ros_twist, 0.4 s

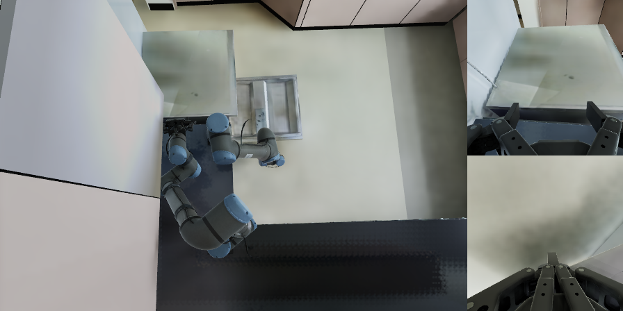R -367 -432 110, 26 -68 -68, 94 2 34, 0. L 200 -323 1075, 13 -77 -62, -99 -10 -9, 87. Camera -76 141 2418, 0 -20 -98, -100 2 0

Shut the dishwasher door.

right_twist: {linear: {x: -0.024, y: -0.003, z: 0.044}, angular: {x: -0.12, y: -0.06, z: -0.04}}
right_gripper: {position: 0.000}
left_twist: {linear: {x: 0.000, y: 0.000, z: 0.000}, angular: {x: 0.00, y: 0.00, z: 0.00}}
left_gripper: {position: 0.087}
